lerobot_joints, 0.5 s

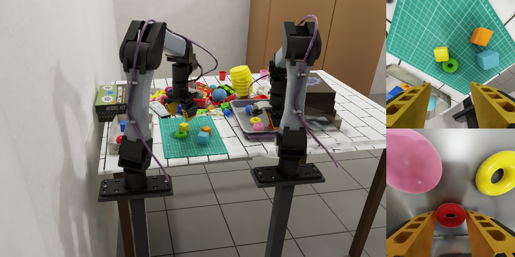R joints -12 103 61 -48 0 -99, 295 -295 19, 0 0 -100, 100 -6 0, 46. L joints -30 104 79 -66 0 19, 283 70 89, -2 1 -100, -75 -66 1, 64. Camera -756 165 603, 87 -12 -48, -13 -99 0
{"right_j1.pos": -12.0, "right_j2.pos": 102.9, "right_j3.pos": 61.2, "right_j4.pos": -48.3, "right_j5.pos": 0.4, "right_j6.pos": -98.7, "right_grip.pos": 50, "left_j1.pos": -29.5, "left_j2.pos": 103.5, "left_j3.pos": 79.1, "left_j4.pos": -66.4, "left_j5.pos": 0.2, "left_j6.pos": 19.3, "left_grip.pos": 69}

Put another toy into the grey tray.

{"right_j1.pos": -12.4, "right_j2.pos": 102.5, "right_j3.pos": 61.1, "right_j4.pos": -48.6, "right_j5.pos": 0.4, "right_j6.pos": -100.2, "right_grip.pos": 0, "left_j1.pos": -30.0, "left_j2.pos": 104.1, "left_j3.pos": 78.1, "left_j4.pos": -64.5, "left_j5.pos": -0.4, "left_j6.pos": 17.6, "left_grip.pos": 70}
